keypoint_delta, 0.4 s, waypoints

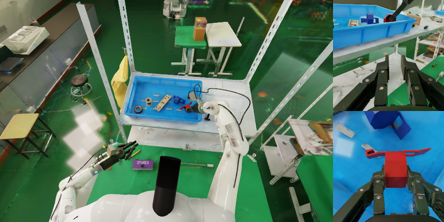R 187 935 817, -23 75 62, 87 -13 48, 30. L -171 968 543, 79 -2 62, 61 -6 -79, 19. Camera 1281, 2 76 65, 100 -3 0

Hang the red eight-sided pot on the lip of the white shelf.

R467458429447465485391489459 L500500500502500497497500504
